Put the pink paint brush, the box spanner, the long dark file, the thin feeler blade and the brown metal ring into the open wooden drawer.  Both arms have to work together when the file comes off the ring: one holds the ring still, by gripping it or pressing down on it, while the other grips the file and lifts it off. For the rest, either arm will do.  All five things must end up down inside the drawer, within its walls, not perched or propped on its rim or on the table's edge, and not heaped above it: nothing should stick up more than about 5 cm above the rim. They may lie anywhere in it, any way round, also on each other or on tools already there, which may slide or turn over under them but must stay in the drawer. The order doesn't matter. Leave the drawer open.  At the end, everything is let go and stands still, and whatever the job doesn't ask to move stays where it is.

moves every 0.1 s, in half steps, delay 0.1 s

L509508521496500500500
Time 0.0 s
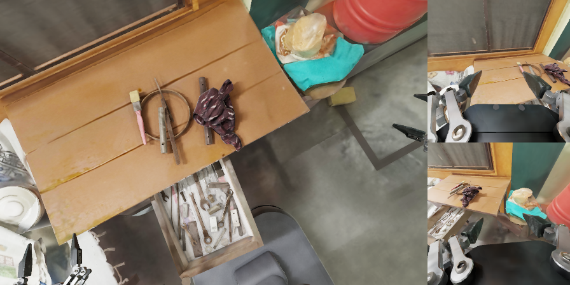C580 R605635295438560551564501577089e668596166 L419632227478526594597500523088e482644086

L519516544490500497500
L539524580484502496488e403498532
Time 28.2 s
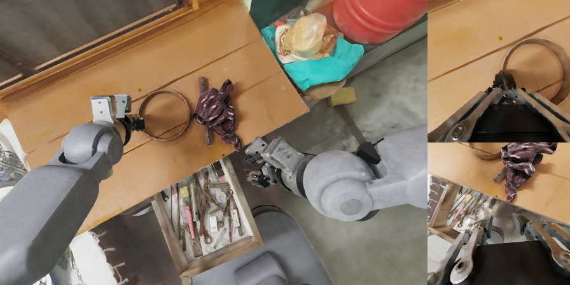C580 R525664268472594519557501582049e630565274 L444683304498588547600501502004e428561198

hold
hold
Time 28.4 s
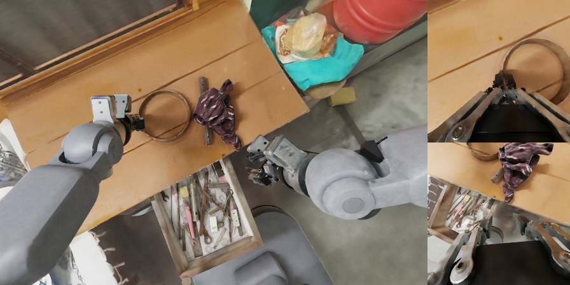C580 R525664268472594519557500582049e630564273 L444683304498588547600501502004e428561199

hold
hold
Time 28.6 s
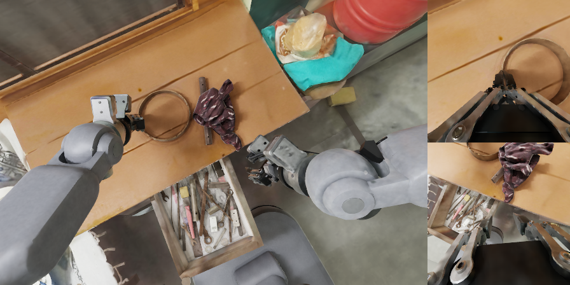C580 R525664268472594519557500582049e630564273 L444683304498588547600501502004e429561199

L499478502
L499456502
L509422484
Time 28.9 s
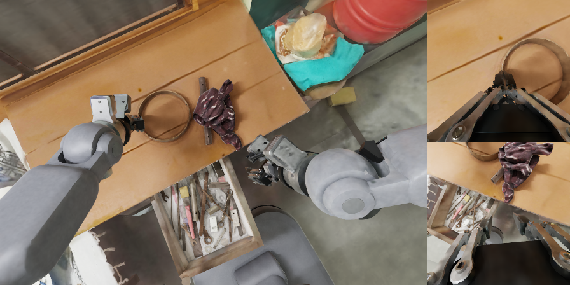C580 R525664268472594519557500582049e630564273 L443680304498588547600501502004e428558197

L516404466
L539426423
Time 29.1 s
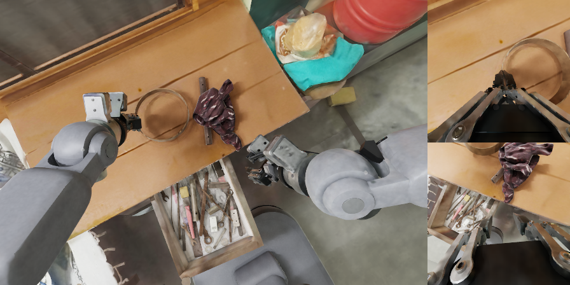C580 R525664268472594519557500582049e630564273 L444671300498588547600501503004e427553192

L554458391
L568490366
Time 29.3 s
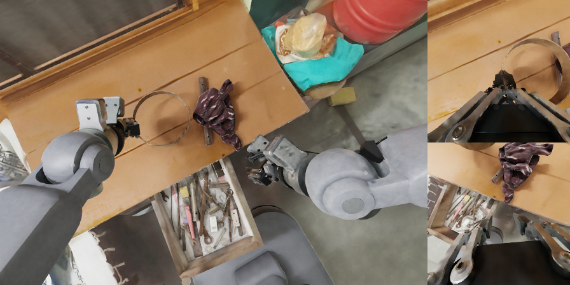C580 R525664268472594519557500582049e630564273 L448666291497588548600501504004e425548185

L569498364496502498497
L568500366e461512413
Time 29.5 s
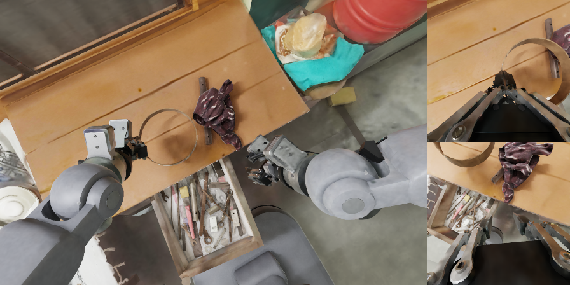C580 R525664268472594519557500582049e630564273 L453666277497588547600501504004e422546176

L566498365e458526409
L569500367
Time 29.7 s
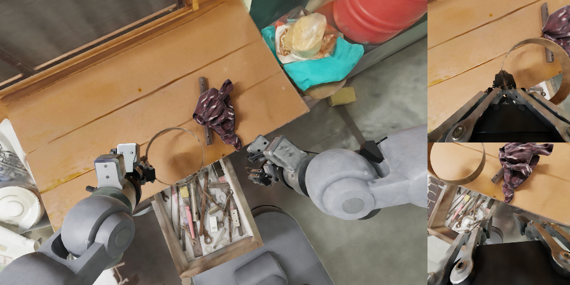C580 R525664268472594519557500582049e630564273 L458666264496589546600502505004e418547168

L571502368
L563518370
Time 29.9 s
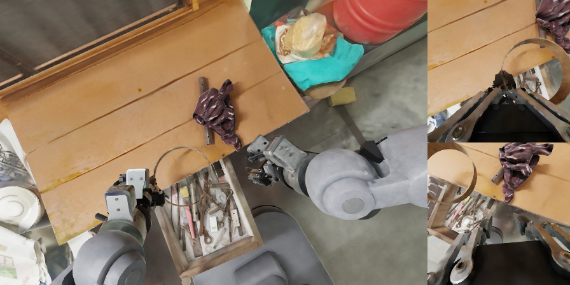C580 R525664268472594519557500582049e630564273 L464666251497588547600501504004e416549160

L562536372e472558442
L551576398e471584482
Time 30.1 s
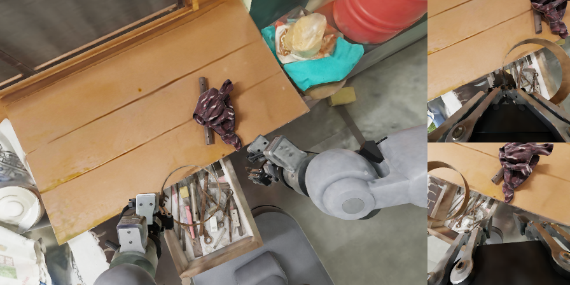C580 R525664268472594519557500582049e630564273 L468669239496588547600503504004e413554156

L544608424
L522630455
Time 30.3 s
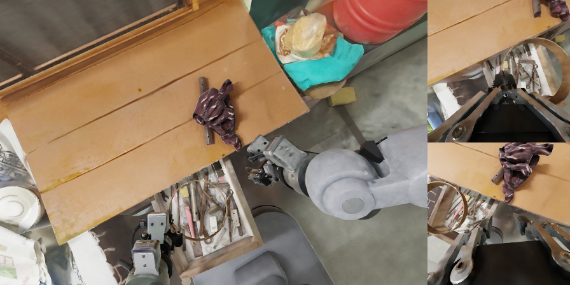C580 R525664268472594519557500582049e630564273 L472679233497588548600501503004e411561157

L511636476
L499612493e496590541
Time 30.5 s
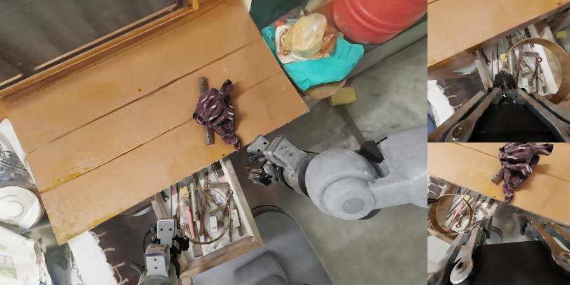C580 R525664268472594519557500582049e630564273 L474692230498588547600501503004e411569162

L498586495e497576519
L500558500
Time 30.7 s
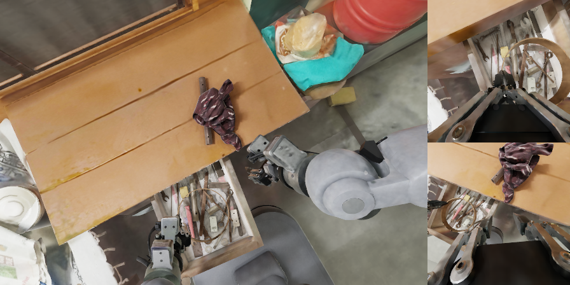C580 R525664268472594519557500582049e630564273 L474701229498589546600501503004e410576166

L500544504
L500522504
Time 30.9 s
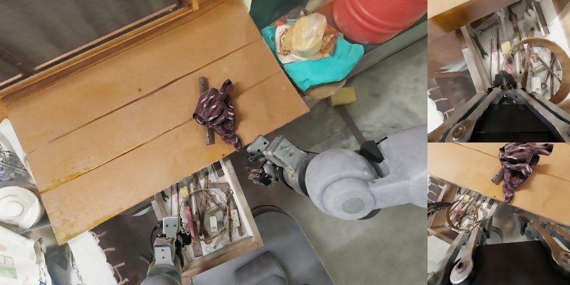C580 R525664268472594519557500582049e630564273 L474705229498589546600501503004e411580167

L501508503
L499500502
